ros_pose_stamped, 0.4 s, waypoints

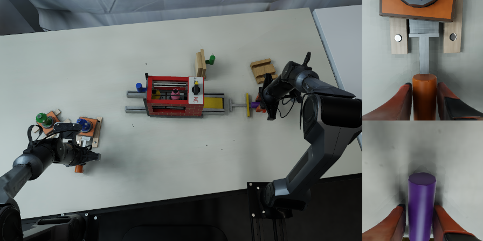R 320 -352 17, 2 14 -99, -99 17 0, 22. L 213 276 31, 12 -3 -99, -19 -98 1, 22. Camera 6 -2 869, 32 -7 -94, -14 -99 2
right_pose: {position: {x: 0.3196, y: -0.3516, z: 0.0174}, orientation: {x: -0.644, y: 0.762, z: 0.048, w: 0.055}}
right_gripper: {position: 0.0218}
left_pose: {position: {x: 0.2134, y: 0.2762, z: 0.0310}, orientation: {x: 0.993, y: -0.098, z: 0.063, w: 0.009}}
left_gripper: {position: 0.0221}

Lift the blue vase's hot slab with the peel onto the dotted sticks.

right_pose: {position: {x: 0.3188, y: -0.3517, z: 0.0173}, orientation: {x: -0.644, y: 0.762, z: 0.048, w: 0.055}}
right_gripper: {position: 0.0435}
left_pose: {position: {x: 0.2122, y: 0.2756, z: 0.0309}, orientation: {x: 0.993, y: -0.099, z: 0.062, w: 0.010}}
left_gripper: {position: 0.0106}
